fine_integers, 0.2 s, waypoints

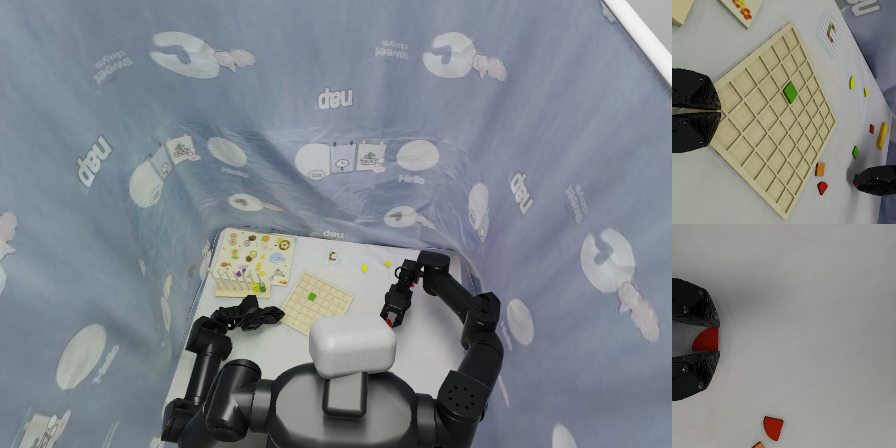R 364 -156 26, -41 13 -90, 31 95 0, 24. L 367 239 15, 34 -72 -61, -91 -42 -1, 0. Camera -95 15 1438, 52 3 -85, 8 -100 1
36402,-15636,2553,-4323,-26678,-912,2373,36733,23904,1452,20754,-13265,10310,0

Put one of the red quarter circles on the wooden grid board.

37233,-13559,3553,-6038,-25813,-1565,0,36514,24089,1054,20972,-13055,10227,0
